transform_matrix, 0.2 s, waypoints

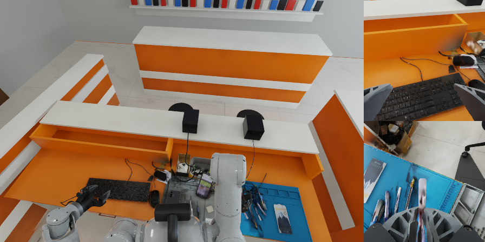R 159 -367 150, -33 -39 -86, -29 91 -31, 9. L 255 408 252, 75 -31 -58, -38 -93 1, 79. Camera -102 -41 1229, 65 0 -76, -2 -100 -2
right matrix: -0.900 -0.288 -0.327 0.159 -0.147 0.907 -0.394 -0.367 0.410 -0.307 -0.859 0.150; gripper: 0.009
left matrix: 0.537 -0.378 0.754 0.255 -0.212 -0.926 -0.313 0.408 0.816 0.009 -0.577 0.252; gripper: 0.079

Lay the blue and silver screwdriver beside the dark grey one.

right matrix: -0.901 -0.288 -0.324 0.161 -0.147 0.906 -0.397 -0.367 0.408 -0.310 -0.859 0.151; gripper: 0.000
